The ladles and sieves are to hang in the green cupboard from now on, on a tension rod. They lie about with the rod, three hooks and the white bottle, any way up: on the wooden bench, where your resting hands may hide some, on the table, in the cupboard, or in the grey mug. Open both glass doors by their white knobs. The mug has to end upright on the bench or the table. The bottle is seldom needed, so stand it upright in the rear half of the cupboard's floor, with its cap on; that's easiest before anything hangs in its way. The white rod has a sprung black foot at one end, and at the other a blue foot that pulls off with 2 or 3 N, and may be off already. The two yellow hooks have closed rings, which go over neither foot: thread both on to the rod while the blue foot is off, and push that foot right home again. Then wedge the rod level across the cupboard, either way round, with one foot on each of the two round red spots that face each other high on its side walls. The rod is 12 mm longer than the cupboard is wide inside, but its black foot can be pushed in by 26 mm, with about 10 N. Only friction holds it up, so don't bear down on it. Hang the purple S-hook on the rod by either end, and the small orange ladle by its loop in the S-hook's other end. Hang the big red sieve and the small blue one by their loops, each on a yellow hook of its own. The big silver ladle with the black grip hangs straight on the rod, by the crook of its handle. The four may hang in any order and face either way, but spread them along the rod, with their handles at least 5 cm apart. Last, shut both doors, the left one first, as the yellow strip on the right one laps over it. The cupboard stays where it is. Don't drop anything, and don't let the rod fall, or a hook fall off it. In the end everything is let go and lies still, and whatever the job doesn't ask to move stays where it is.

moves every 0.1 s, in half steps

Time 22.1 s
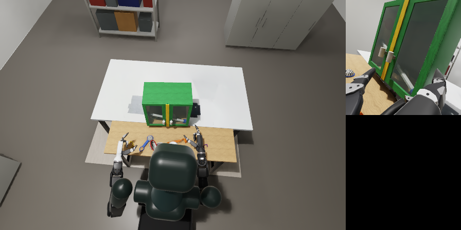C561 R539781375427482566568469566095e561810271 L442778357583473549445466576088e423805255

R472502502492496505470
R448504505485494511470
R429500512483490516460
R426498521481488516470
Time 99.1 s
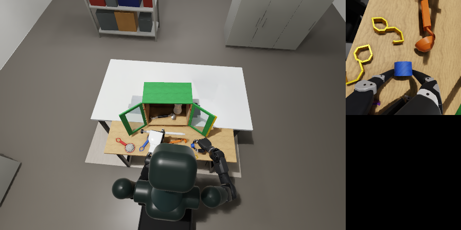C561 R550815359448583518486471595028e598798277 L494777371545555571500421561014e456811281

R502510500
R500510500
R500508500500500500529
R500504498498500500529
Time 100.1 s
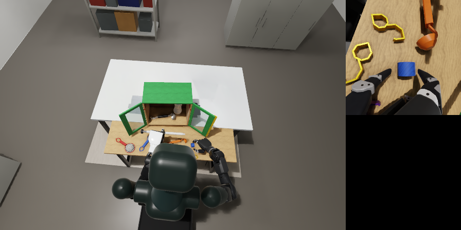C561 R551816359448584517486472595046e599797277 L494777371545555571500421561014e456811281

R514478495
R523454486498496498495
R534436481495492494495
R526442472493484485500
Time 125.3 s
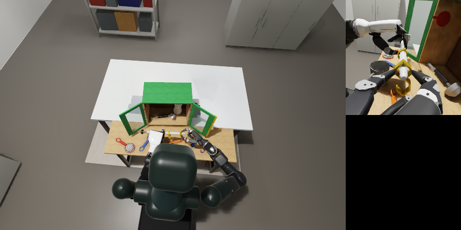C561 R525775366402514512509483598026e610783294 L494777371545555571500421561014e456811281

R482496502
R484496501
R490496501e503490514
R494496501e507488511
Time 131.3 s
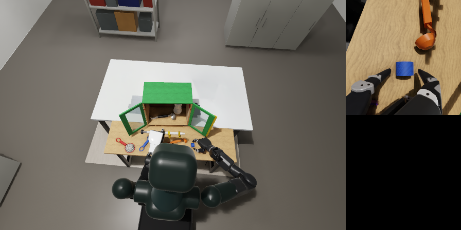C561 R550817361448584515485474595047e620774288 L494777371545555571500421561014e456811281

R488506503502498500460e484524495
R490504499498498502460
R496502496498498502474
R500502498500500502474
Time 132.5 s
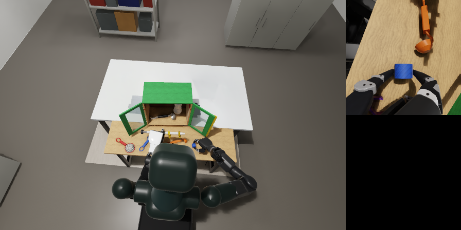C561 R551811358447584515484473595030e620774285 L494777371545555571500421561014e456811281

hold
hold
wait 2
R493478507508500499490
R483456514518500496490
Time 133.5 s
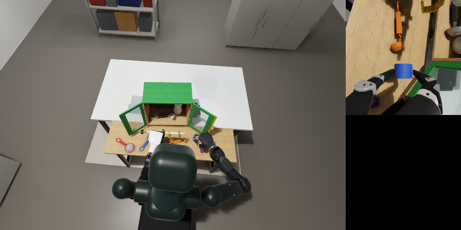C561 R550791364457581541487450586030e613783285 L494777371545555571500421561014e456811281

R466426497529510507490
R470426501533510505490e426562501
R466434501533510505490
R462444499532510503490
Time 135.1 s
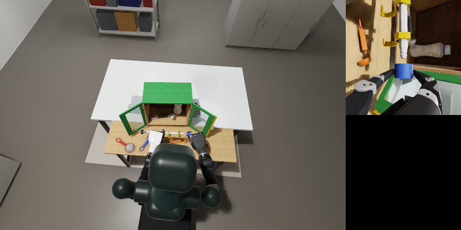C561 R537772364464557574497420560030e577806282 L494777371545555571500421561014e456811281

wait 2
R496500502
R488502503500498498490
R490502505
R488502503e458508504
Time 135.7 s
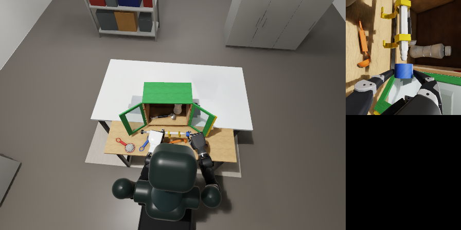C561 R536772364464557574496420560030e575807283 L494777371545555571500421561014e456811281

R486502503e452510502
R484500503
R484502503
R482502504
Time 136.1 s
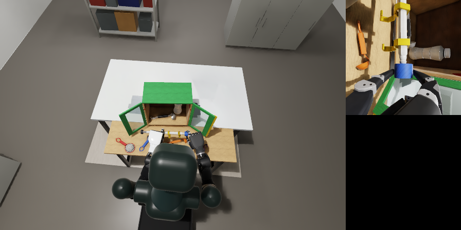C561 R534772365464557574497420560030e569808283 L494777371544555571500421561014e456811281

R484502503
R482504502
R482502500
R482502500
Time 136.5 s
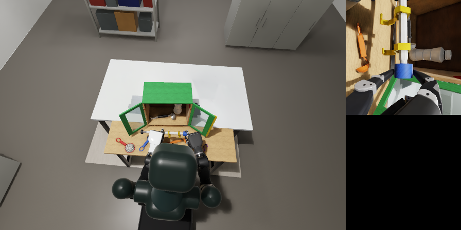C561 R531773365465557574497420560030e566808283 L494777371544555571500421561014e456811281

R482502502e472502502
R480502502e470502503
R480502502
R478504500
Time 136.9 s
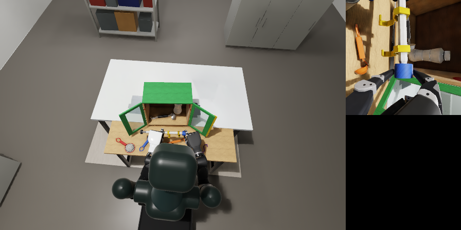C561 R530773366466557575498420560030e563809283 L493777371544555571499421561014e456811281

R476504498
R476502498 L504500500
R478502498 L506500499
R484500497 L504500500
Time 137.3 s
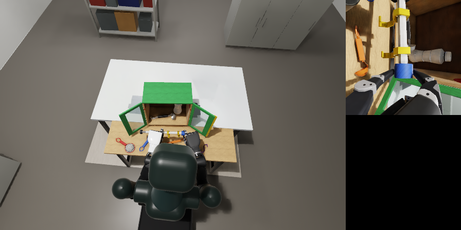C561 R529773366466557575498420560030e561809283 L493777371543555572500421561014e456811281

R484502497 L504500498
R484502497 L504500498
R484502495 L504500500
R484502495 L504500500
R486500497 L504498498
R486500497 L504498498
R486502497 L504500500
R493500495 L504500500
R504500496 L504500498
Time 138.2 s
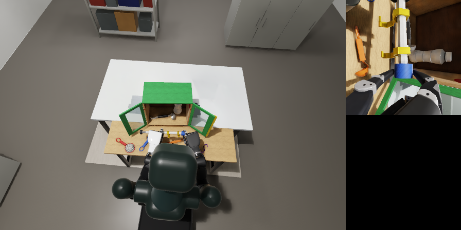C561 R529773366466557575498420560030e561809283 L493778371543555571500421561014e456811281

R510498495 L504500498
R516500497
R512500497500500498531 Le512500495
R508500499500500498531 Le512500495
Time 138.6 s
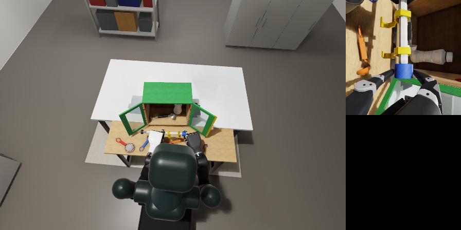C561 R530773365464557574497421561039e564809283 L495777371545555570501421561014e457811281

R504498502500500498518 L494500503
R504498502500502498505 L490498505
R506498501 L492498503
R506498501 L492500503
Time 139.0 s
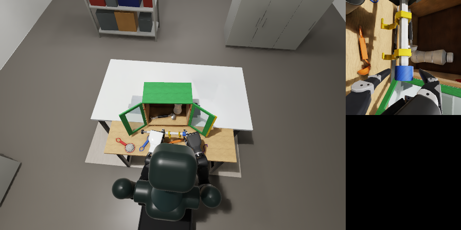C561 R530773365464558573497421561049e564809283 L495777371545555570501421561014e457811280

R504498502 L496500502
hold
hold
R514496499
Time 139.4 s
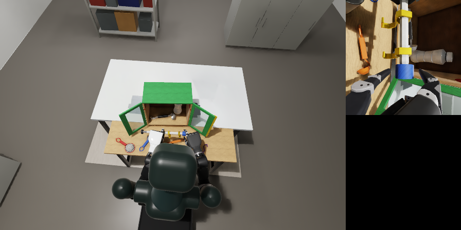C561 R530773365464558573496421561049e565808283 L494777371544555571501421561014e457811281

R526494498
R548486494 L512482503504500502491
R568482492 L523464506510502505491
R556486495 L522470504509504505491
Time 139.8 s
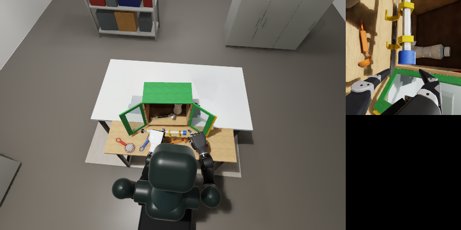C561 R538770364464558573496421561049e573807284 L496774372543553573502419558014e459810282

R558488495 L527460514514506505491
R563484490 L530446523521508506491
R566484494 L530448521520508504491
R556488495 L531450529522508504491
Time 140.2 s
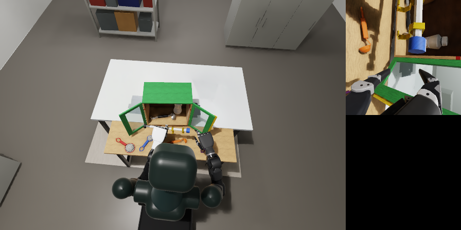C561 R548767362464558573496421561049e584804283 L501766375545545577506413548014e460809290

R548490494 L534452541522510504491
R544490496 L530456542520510502491e486486566
R526498500e513496491 L523458550522510500491e480484566
R512502501e498502496 L517460561526510500491
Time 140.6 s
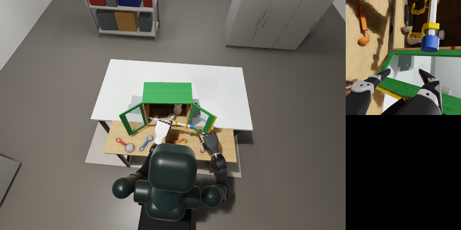C561 R555765362465557574495420560049e590801282 L507758383552533579509406534014e458807301

R502504500 L511470555520506502491
R498504498 L501474552518502500491
R498506498 L496474547518502498491
R498504498 L494480543514500499491
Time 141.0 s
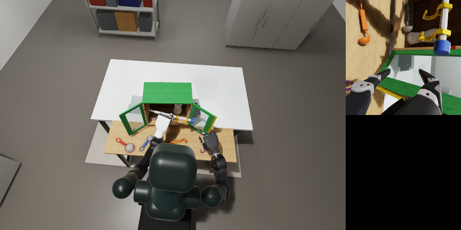C561 R555765362465557574496420560049e589802282 L508754393554523581509403522014e455804309

L493484535512500501491
L496486522508500499491
L494490519506500499491e505494512
L493490517508500499491e507494509
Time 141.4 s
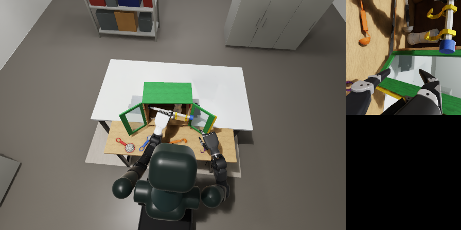C561 R554765362465557574496420560049e589802281 L506752397554518582509402516014e455802313

L493490517506498499491
L497490514506500499491
L497488514506500499491
L495490516506500499491
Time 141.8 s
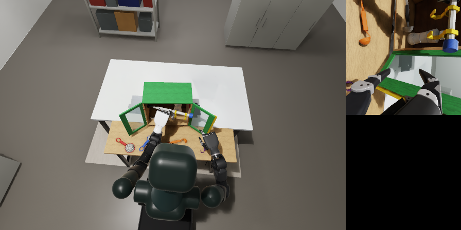C561 R554765362465558574496420560049e589802281 L505751400554514583508401512014e455801314

L497492512
L499494506
L500496502
L500496502
L500496502
L500496500
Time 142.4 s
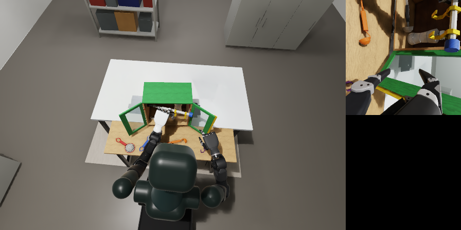C561 R554765362465558574496420560049e589802281 L505750401554514583508401511014e455801315

hold
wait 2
L497494506500494502491
L491492513500490502491
L481494514500490500491
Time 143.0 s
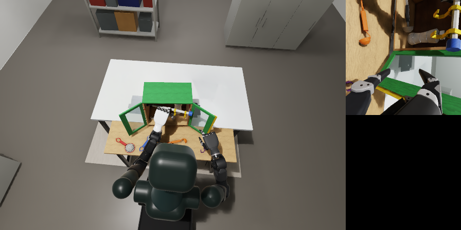C561 R554765362465558574496420560050e589802281 L504749402551513585508401510014e455800316

L475500514498492500491
L471506515498492500491
L467506513498494500491
L459506514498492500491
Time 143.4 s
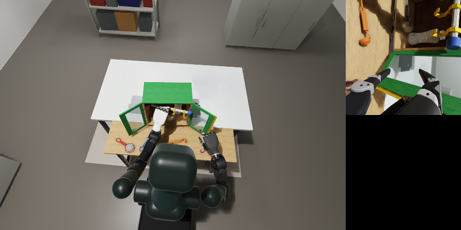C561 R554765362465558574496420560050e589802281 L503749403551514585509401511014e454800316

L449504517498490500491e491504495
L445502519498490498491e493504495
L443498519500488496491
L454498520500484496491
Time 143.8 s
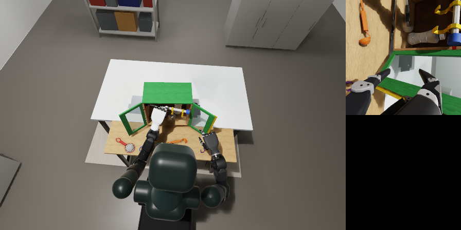C561 R554765362465558574496420560050e589802281 L500749404551515585510401511014e454800317

L458500524500480498491
L460498530500476496491
L461498532499474494491
L461498532499474494491
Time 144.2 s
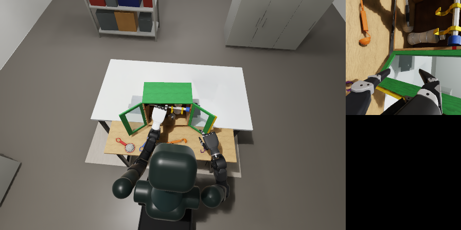C561 R554765362465558574496420560050e589802281 L499749407545515588509401512014e456799317

L460498530499476494491
L462498525500478496491
L462498525500478496491e530496497
L460498526499476494491e534496497
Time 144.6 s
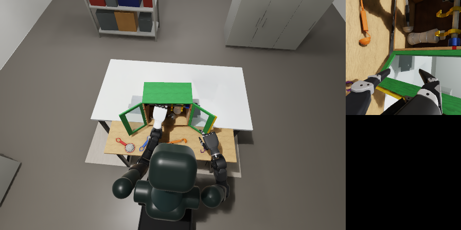C561 R554765362465558574496420560050e589802281 L499749411536515592509401512014e461798318

L462498525499478492491
L462500519499480494491
L459500514500484496491
L459498512500488496491
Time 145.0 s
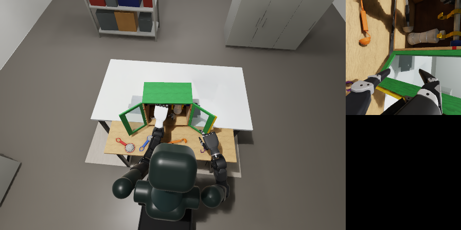C561 R554765362465558574496420560050e589802281 L499749412533514593507401513014e465797318

L457498510500488496491
L457500510500488496491
L457500510500488496491
L459498510500488496491
L459498510500488496491
L457498510500488496491
L461498510500488496491
L464498507499490494491
L470498507499492494491
L474496504500492496491
L476498506500492496491
L480496504500494496491
L484498503500494496491
L488498501e514500495
L488498503500496496491e514500495
L486498503
L488498503
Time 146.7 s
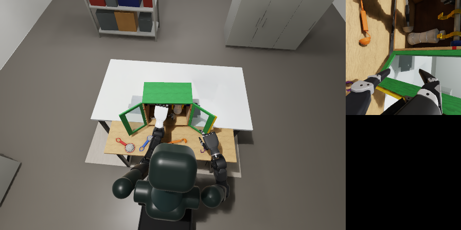C561 R554765362465558574496420560050e589802281 L500749412533514593507401513014e467797317

L488498503
L488498503
L488498501
L488498501
L488498503
L488498503500496498535
L488498501500496498535
L492498501500498498520
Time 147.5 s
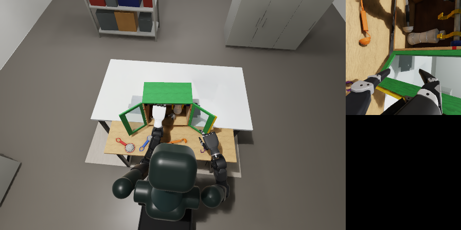C561 R554765362465558574496420560050e589802281 L496748413530513595503401512038e467797317

L512506499
L514506499
L510506499
L506504499
